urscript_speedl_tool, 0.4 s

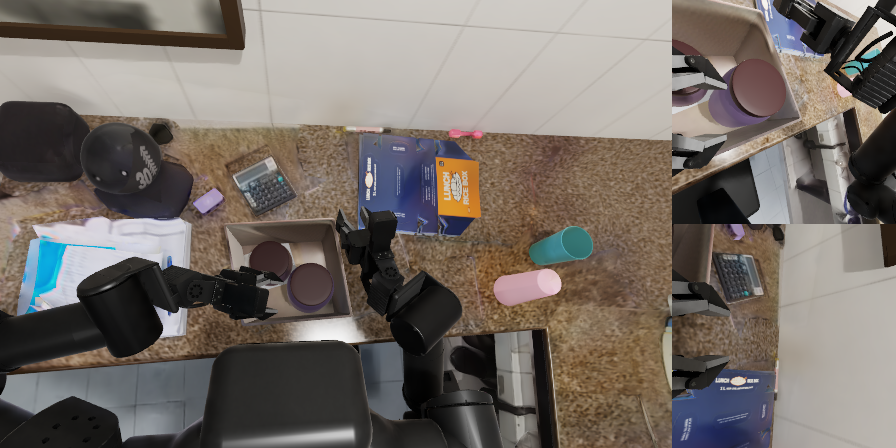R 125 805 255, -20 50 84, 98 10 18, 44. L -44 803 74, 68 73 0, -17 15 -97, 51. Camera 992, 10 96 28, 99 -11 0

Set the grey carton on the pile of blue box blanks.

speedl(in_tool([-0.022, -0.044, -0.046, 0.01, -0.09, 0.04]), a=5) # right
rq_move(181) # right
speedl(in_tool([0.025, 0.054, 0.000, 0.20, 0.29, -0.23]), a=5) # left
rq_move(173) # left
